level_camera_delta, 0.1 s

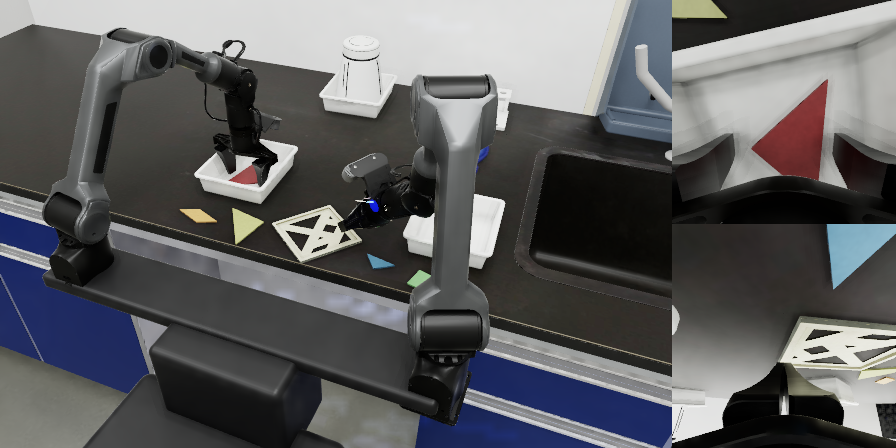R 44 687 892, -46 67 58, -79 0 -62, 0. L -199 709 1074, -1 100 0, -84 -1 55, 83. Camera 730, 0 62 78, 100 0 0

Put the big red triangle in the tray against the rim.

L500507505501501499501
